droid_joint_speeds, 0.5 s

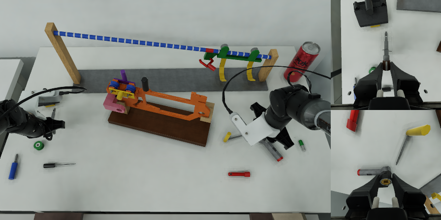R joints 7 97 -52 -9 46 -107, 297 -286 50, 10 -12 -99, 87 50 3, 30. L joints 11 91 -43 -8 31 12, 303 353 52, 30 3 -95, 8 -100 -1, 18. Camera -4 -7 705, 50 2 -87, 1 -100 -1

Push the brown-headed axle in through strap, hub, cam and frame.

[0.04, 0.03, -0.07, -0.06, 0.06, 0.15, 0.80, 0.00, 0.00, 0.00, 0.00, 0.00, 0.00, 0.96]
